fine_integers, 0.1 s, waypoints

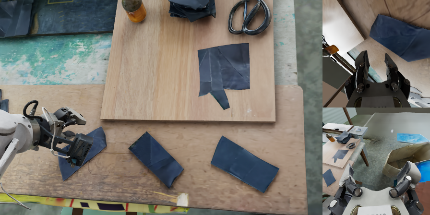R 453 -354 283, 93 23 -28, 24 -97 -1, 126. L 442 450 31, 39 -27 -88, -72 50 -48, 45. Camera 165 5 885, 34 24 -91, 8 -97 -23
45285,-35410,28317,-23825,-2842,-17809,12620,44237,44967,3067,-13149,25229,-6390,4511

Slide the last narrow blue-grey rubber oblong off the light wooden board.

45285,-35410,28317,-23825,-2842,-17809,12620,43961,44976,2228,-13174,25254,-6345,4528
